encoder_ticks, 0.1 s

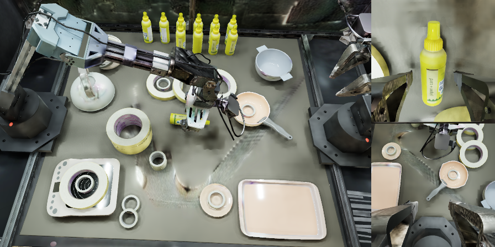R joints 2 -62 40 -2 82 1, -3 -323 267, -2 51 -86, 100 4 0, 42. L joints 2 40 -18 2 81 7, 29 2 23, 0 19 -98, -100 6 1, 55. Camera -368 2 730, 48 0 -88, 4 -100 2
2075,1345,2501,2030,2983,2065,42,2069,2502,1839,2068,2965,2132,55

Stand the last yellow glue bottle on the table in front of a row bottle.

2075,1345,2501,2030,2983,2065,44,2069,2509,1837,2068,2968,2131,55
